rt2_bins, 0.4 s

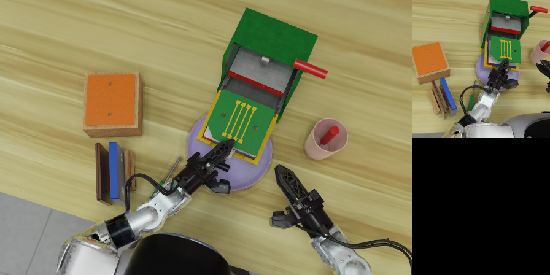R 259 -105 183, 63 78 0, 0 0 -100, 23. L 294 3 130, 87 -49 0, 0 0 100, 3. Camera 73 -18 978, 25 8 -97, 31 -95 0

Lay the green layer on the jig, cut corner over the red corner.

0 128 128 128 128 128 128 181 128 128 125 128 128 128 255
